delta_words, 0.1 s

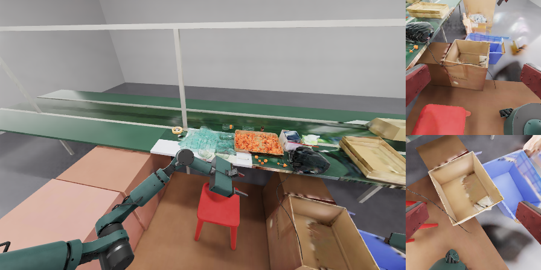R 644 551 131, 39 82 41, 72 0 -70, 86. L 164 507 349, 88 47 -10, -11 -1 -99, 86. Base. Head 0 36. Camera 780, 0 58 81, 100 0 0

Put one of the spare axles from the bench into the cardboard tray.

R tipaway 0 L right 0 tipaway 0 B509496509
